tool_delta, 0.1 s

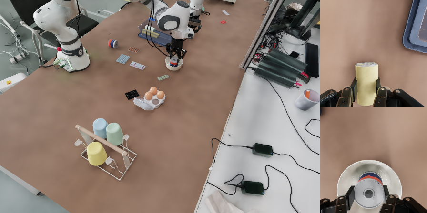R 129 791 959, 0 100 1, 83 0 -56, 53. L 275 828 1308, 0 100 0, -96 0 27, 33. Camera 848, 3 81 59, 100 -4 0

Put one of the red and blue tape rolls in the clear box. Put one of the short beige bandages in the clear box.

R500500496500500500460 L501501490500500500467
